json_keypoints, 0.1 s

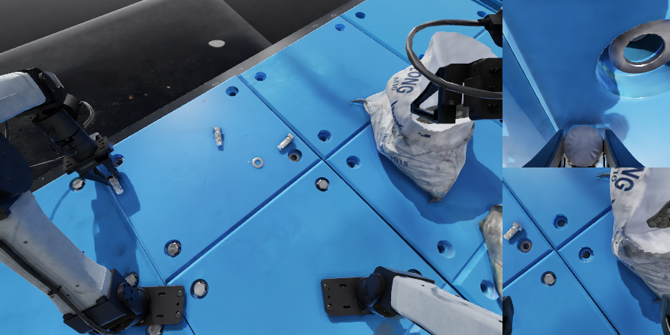R 272 -295 300, 46 2 -89, 0 -100 -2, 98. L 288 352 18, -36 -23 -90, 56 -83 -1, 27. Camera 67 13 566, 40 -3 -92, -4 -100 2
{"right": {"points": [216.7, -297.1, 406.5, 272.3, -236.1, 301.2, 271.9, -354.2, 298.9]}, "left": {"points": [331.2, 379.8, 126.2, 300.5, 332.4, 17.9, 274.6, 371.1, 18.3]}}

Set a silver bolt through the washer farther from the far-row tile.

{"right": {"points": [216.7, -297.1, 406.6, 272.4, -236.1, 301.4, 271.9, -354.2, 299.1]}, "left": {"points": [329.4, 378.6, 136.4, 297.4, 337.3, 27.0, 278.2, 366.2, 27.3]}}
